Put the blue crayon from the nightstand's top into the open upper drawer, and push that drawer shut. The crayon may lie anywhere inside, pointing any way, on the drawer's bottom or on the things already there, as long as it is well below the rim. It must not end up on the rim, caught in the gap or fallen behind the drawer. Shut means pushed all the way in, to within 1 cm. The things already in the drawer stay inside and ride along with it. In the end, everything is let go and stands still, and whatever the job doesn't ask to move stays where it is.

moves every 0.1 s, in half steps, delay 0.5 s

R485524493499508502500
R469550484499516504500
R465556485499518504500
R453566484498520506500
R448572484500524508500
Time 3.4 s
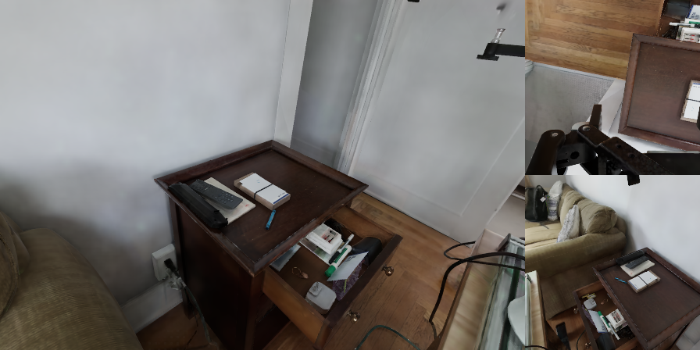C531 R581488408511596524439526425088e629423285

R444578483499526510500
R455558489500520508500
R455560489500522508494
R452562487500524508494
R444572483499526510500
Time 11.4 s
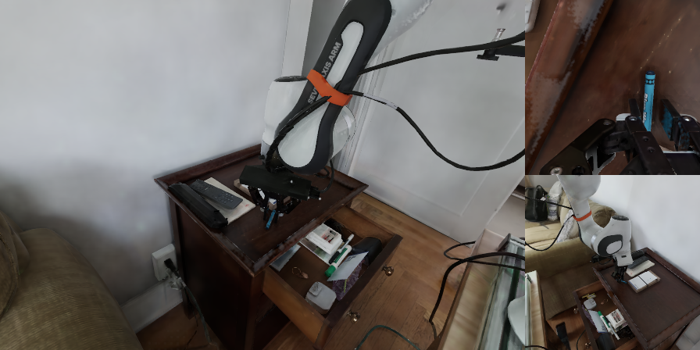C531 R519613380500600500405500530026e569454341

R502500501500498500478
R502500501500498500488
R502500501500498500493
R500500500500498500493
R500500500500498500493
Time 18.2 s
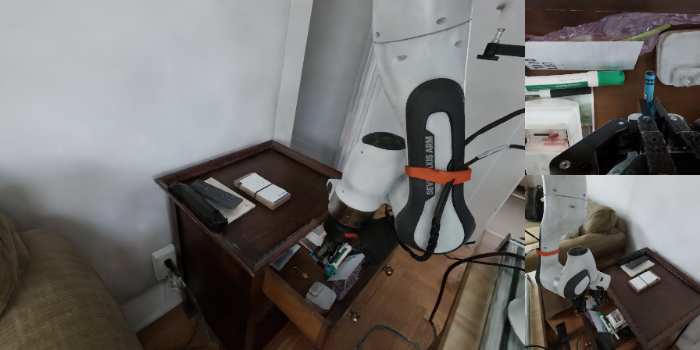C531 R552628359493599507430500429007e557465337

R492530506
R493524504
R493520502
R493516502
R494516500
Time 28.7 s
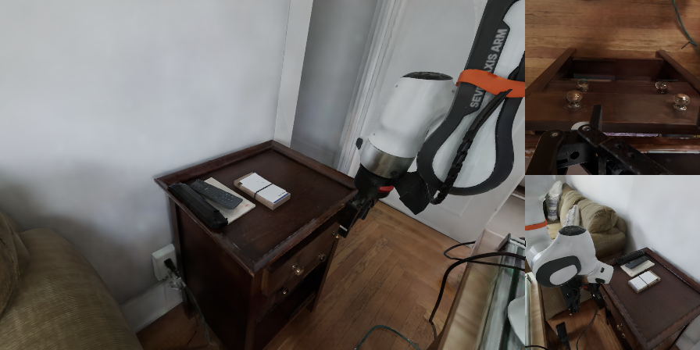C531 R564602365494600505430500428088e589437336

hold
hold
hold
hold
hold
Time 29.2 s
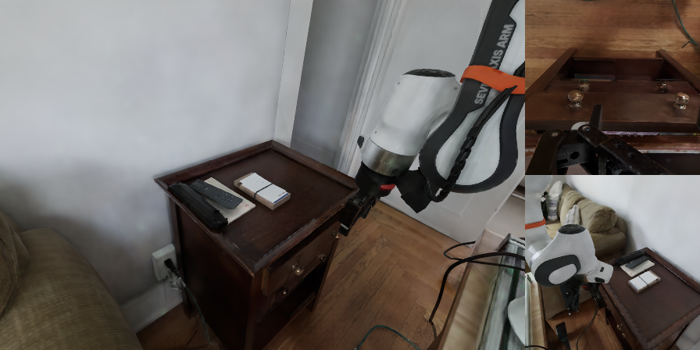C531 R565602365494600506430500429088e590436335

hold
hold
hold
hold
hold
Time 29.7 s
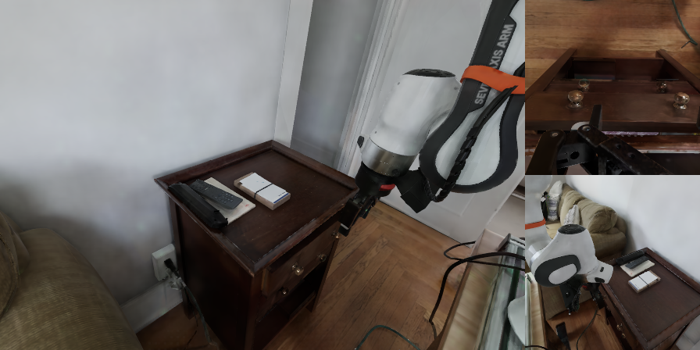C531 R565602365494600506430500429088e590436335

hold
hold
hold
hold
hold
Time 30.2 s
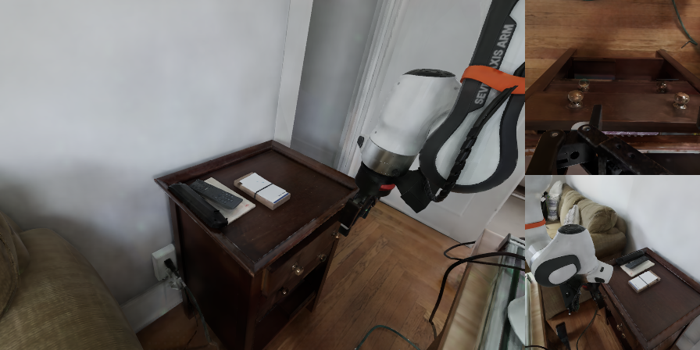C531 R565602365494600506430500429088e590436335

hold
hold
hold
hold
hold
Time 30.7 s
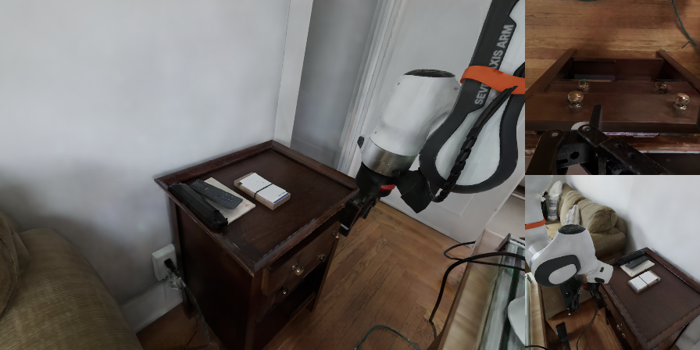C531 R565602365494600505430500429088e590436335

done
